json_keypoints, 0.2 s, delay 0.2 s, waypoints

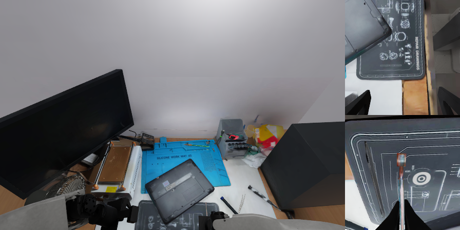R 327 -101 46, 18 -1 -98, 5 100 0, 6. L 310 207 167, 0 -50 -87, -100 1 0, 81. Base. Camera 157 61 875, 71 -1 -71, 0 -100 2
{"right": {"points": [304.9, -99.9, 163.7, 325.9, -114.4, 45.8, 327.1, -88.5, 45.7]}, "left": {"points": [310.2, 267.3, 270.7, 259.3, 207.9, 166.5, 360.7, 207.0, 166.8]}, "base": [0.0, 0.0, 0.000]}

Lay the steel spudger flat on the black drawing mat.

{"right": {"points": [291.9, -98.3, 140.2, 311.0, -111.4, 21.9, 312.0, -88.7, 21.8]}, "left": {"points": [310.3, 267.3, 270.7, 259.0, 208.0, 166.5, 361.2, 207.1, 166.8]}, "base": [0.0, 0.0, -0.001]}
